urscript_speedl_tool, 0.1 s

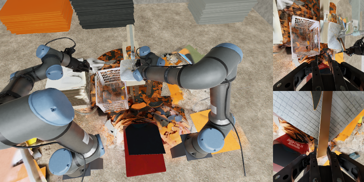R 94 921 648, 14 99 -7, 73 -5 68, 31. L -347 739 610, 48 83 29, 84 -53 12, 31. Camera 934, 0 86 50, 100 0 0

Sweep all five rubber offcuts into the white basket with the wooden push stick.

speedl(in_tool([-0.038, 0.101, 0.013, -0.07, 0.01, -0.24]), a=5) # right
rq_move(254) # right
speedl(in_tool([0.000, 0.000, 0.000, 0.00, 0.00, 0.00]), a=5) # left
rq_move(165) # left
